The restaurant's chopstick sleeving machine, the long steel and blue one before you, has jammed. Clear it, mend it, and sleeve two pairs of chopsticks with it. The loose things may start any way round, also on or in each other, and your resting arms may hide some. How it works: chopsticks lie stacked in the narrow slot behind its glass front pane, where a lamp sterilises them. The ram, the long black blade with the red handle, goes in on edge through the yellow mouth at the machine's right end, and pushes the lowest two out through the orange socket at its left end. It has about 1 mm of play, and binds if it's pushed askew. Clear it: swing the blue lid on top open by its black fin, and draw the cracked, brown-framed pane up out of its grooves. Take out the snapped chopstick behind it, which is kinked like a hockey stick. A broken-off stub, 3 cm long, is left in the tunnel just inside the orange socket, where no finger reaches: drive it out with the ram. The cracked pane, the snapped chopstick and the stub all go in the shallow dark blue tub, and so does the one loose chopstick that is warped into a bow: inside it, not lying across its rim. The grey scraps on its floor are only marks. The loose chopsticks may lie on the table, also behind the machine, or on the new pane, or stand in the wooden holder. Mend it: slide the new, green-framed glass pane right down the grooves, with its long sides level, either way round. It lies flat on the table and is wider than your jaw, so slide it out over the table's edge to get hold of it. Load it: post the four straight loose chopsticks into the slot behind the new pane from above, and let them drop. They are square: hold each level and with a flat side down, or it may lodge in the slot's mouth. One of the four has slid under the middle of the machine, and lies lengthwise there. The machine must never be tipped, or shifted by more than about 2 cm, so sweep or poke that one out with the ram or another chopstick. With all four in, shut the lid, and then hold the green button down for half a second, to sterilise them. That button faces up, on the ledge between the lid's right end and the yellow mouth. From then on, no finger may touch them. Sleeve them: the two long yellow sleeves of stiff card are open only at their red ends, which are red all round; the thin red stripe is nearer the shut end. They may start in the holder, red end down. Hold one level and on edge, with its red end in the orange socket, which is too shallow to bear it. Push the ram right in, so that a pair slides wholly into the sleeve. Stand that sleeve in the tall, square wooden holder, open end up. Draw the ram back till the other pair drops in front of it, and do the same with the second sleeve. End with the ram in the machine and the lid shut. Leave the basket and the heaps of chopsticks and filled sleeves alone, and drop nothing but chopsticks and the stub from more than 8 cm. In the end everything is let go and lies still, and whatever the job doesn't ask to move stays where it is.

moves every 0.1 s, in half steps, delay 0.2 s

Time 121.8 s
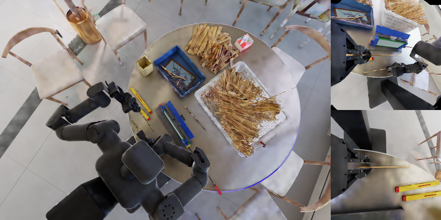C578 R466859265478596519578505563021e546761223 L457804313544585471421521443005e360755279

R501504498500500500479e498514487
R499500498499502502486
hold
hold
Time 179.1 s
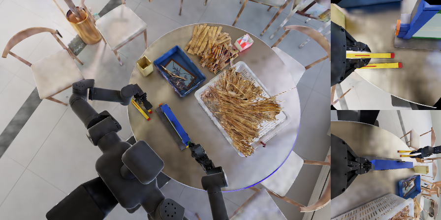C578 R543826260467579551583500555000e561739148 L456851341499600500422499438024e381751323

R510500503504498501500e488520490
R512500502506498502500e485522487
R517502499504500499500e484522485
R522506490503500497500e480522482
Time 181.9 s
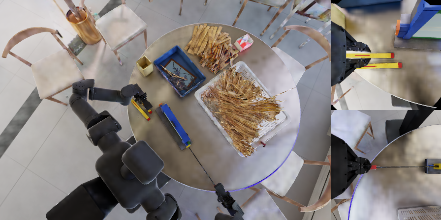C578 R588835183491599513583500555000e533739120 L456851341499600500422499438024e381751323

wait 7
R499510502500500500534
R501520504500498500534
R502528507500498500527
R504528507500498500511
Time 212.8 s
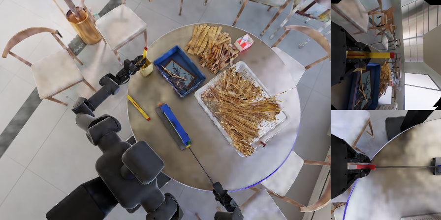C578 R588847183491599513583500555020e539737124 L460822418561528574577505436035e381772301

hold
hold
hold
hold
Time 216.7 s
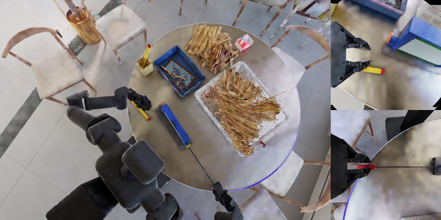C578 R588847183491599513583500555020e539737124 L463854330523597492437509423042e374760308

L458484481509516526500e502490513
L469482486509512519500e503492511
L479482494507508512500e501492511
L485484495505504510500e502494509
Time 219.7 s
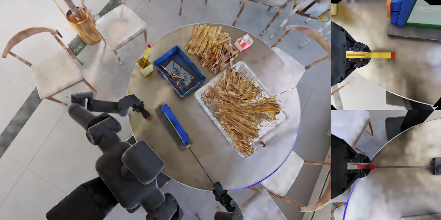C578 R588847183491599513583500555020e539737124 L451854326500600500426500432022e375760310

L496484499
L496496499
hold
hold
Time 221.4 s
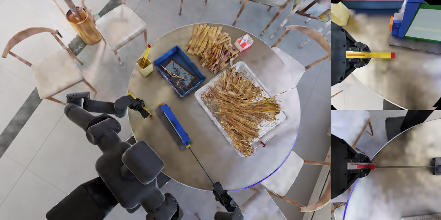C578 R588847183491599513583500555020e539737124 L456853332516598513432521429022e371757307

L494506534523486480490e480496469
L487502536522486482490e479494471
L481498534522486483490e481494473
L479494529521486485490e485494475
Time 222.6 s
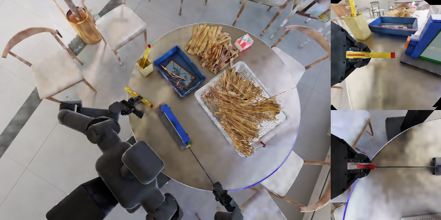C578 R588847183491599513583500555020e539737124 L453851346535580548456560433022e365755297

L501500504502500501490e502502501
L509500519509502497490e502506499
L520498539517506491490e505512497
L526496552523508486490e508516494
L532494562530510484490e511522493
L536492563533512481490e513528491
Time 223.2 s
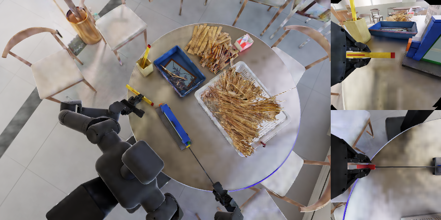C578 R588847183491599513583500555020e539737124 L456850353542572556457569442022e366757296

L538490555533514479490e515532490
L536488546534516477490e520534489
L536488534533518474490e522536490
L533492522528518475490e525536493
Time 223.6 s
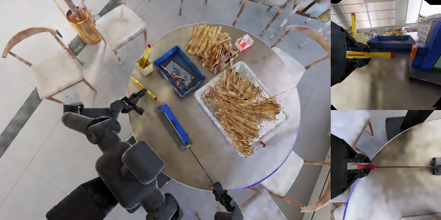C578 R588847183491599513583500555020e539737124 L465847364558548566466588467021e368762295

L529492509526518474490e527536493
L526492497523518473490e527534493
L519496487518516476490e526532495
L516494482513514477490e526528497
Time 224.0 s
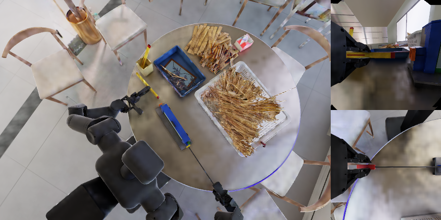C578 R588847183491599513583500555020e539737124 L471844366575521563481598489021e373769293

L513496479511514478490e524524497
L508498481507510483490e521520498
L504500487503506488490e515514498
L505498491502506492490e510508501
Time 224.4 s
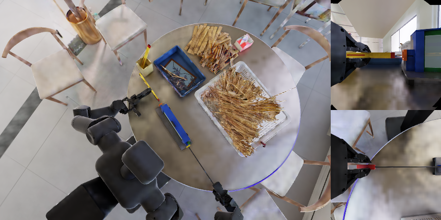C578 R588847183491599513583500555020e539737124 L473843362582504557496600499021e377774292

L503500497e506504502
hold
L504498499
L504498499
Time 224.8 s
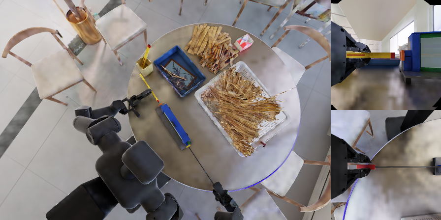C578 R588847183491599513583500555020e539737124 L473843360583501555499600499021e379775292

L504498499
L504498499
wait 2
L505500491
L510502482
L505504485
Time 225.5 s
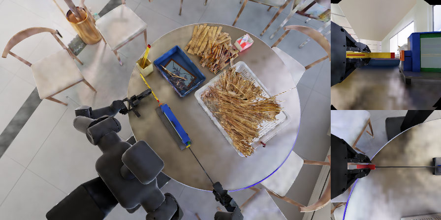C578 R588847183491599513583500555020e539737124 L474842360584500555500600500021e379775292

L502506486
L503504488
L503504488
L501502490
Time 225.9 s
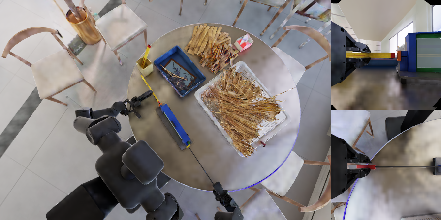C578 R588847183491599513583500555020e539737124 L475842357584500555500600500021e379776290

L501504490
L501504490
L503504490
L503502490
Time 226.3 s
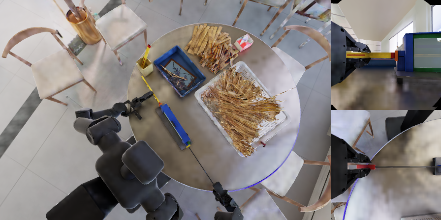C578 R588847183491599513583500555020e539737124 L476843356584500555500600500021e379776289

L503502490
L503502490
L500502494
L499502498
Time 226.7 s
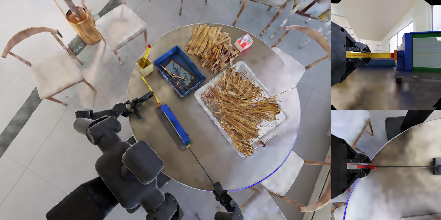C578 R588847183491599513583500555020e539737124 L477843355583500555500600500021e379776289

L499502498
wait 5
R498490499497500497505
R494480500495500496500
R486488512
R481498523
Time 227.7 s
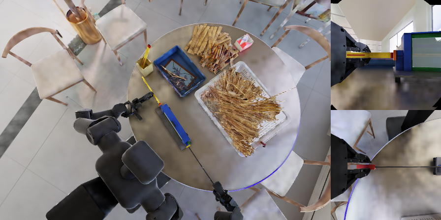C578 R588845183493599511583500555020e539737123 L477843355583500555500600500021e379776289

R479500529
R480498532
R477498537
R472500544
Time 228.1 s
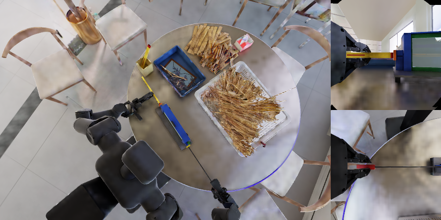C578 R585844188493599510584500555020e539737124 L477843355583500555500600500021e379776289

R469500547500500500500
R470498545
R471496548
R470496552
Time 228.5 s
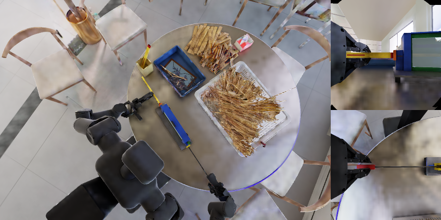C578 R579845196493599510584501554020e542737126 L477843355583500555500600500021e379776289

R469498555
R465498561
R465498563
R463498562
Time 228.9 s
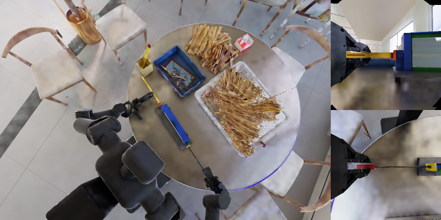C578 R573845205493599509584501554020e543743129 L477843355583500555500600500021e379776289

R463498560
R463498560502500499500
R463498560
R461498559
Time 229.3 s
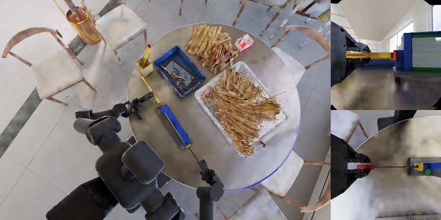C578 R566845216494599509584500554020e542754134 L477843355583500555500600500021e379776289

R463498560
R463498560
R463498560
R464498558
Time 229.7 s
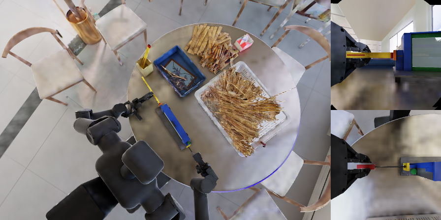C578 R559845226494599509584500554020e542763142 L477843355583500555500600500021e379776289

R472496546
R481496534500500500500
R486496525
R487496523
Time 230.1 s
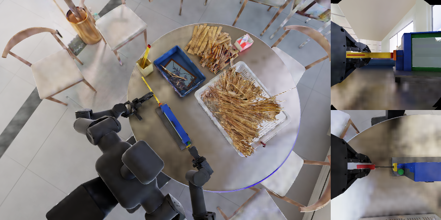C578 R554845234494599509584500554020e543768149 L477843355583500555500600500021e379776289

R490496520
R490496520
R490496520
R490496520
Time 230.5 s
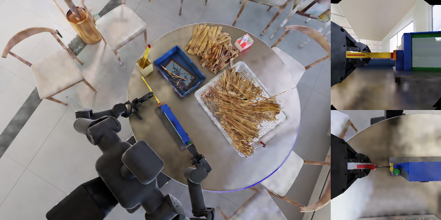C578 R552845237494599509584500554020e543770153 L477843354583500555500600500021e379776289

R490496520
R490496520
R490496520
R490496520500498500500
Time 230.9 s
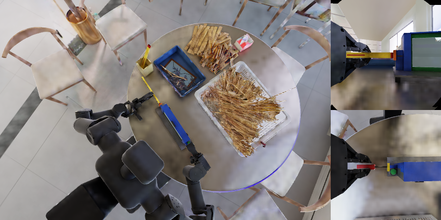C578 R550845239494599509584500554020e543771155 L477843354583500555500600500021e379776289

R487496521
R487496523
R486496525
R486496525
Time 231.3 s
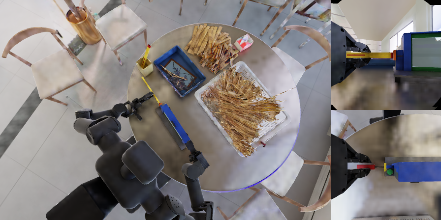C578 R549845242494600508584501554020e544773159 L477843354583500555500600500021e379776289

R486496525
R487496523
R490496518
R491496516
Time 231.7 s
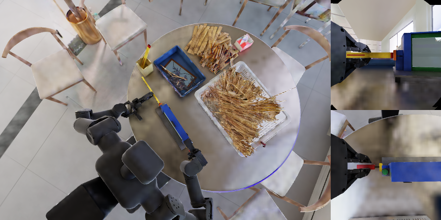C578 R546845245494600508584501554020e544774162 L477843354583500555500600500021e379776289

R491496516
R491496516
R492496514
R492496514
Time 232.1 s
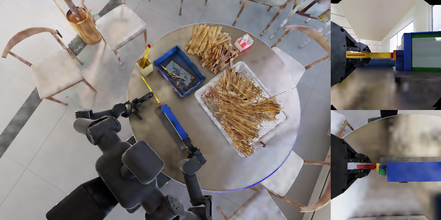C578 R545845247494600508584501554020e544775165 L477843354583500555500600500021e379776289

R491496516
R491496516
R495496511
R498496508
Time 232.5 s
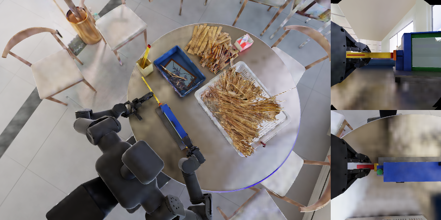C578 R544845249494600508584501554020e544775166 L477843354583500555500600500021e379776289

R496496507
R496496507
R496496507
R498496508
R498498508
R496498507
R498496508
R498496508
R496498507
R496498507
R498496508
R499498504502498499518 L497500503
R501500502501498498518 L496500507
R501504496498498499514 L492500512
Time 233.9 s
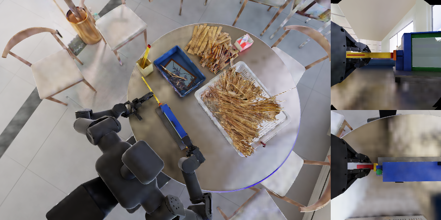C578 R544844250495599509584500555023e544776167 L476843354584500555500600500021e379776289

R502504494498500501506 L489500517
R502488492 L485498521
R505478491 L484498525
R509476492 L487500523
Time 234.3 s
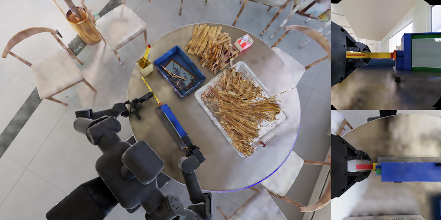C578 R544843250494599508583501555037e545775167 L476843355584501554500600499021e379776290

R504488493 L490498518
R504490493 L493496517
R502490492 L493496517
R506488493 L493496517
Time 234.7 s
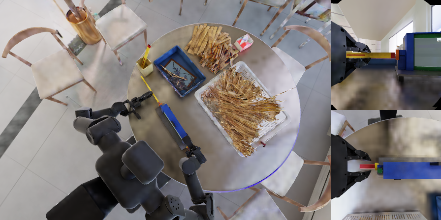C578 R544840249494599508583501555037e546774167 L475843356584501554500600499021e379776290

R504490493 L493496517
R504492493 L494496515
R502492492 L493496517
R504492493 L493496517
